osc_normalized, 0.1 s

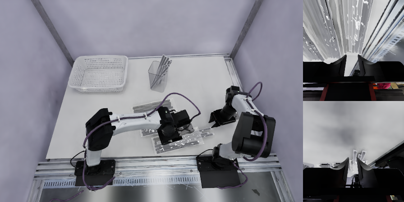R 196 -316 54, 0 7 -100, -97 -23 -2, 25. L 112 -46 82, 6 -15 -99, -97 -25 -2, 40. Camera -186 -9 937, 52 2 -85, -3 -100 -4

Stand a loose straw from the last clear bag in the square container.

[0.000, 0.000, 0.000, 0.000, 0.000, 0.000, 0.37, -0.001, 0.003, 0.001, -0.003, -0.002, 0.002, 0.05]
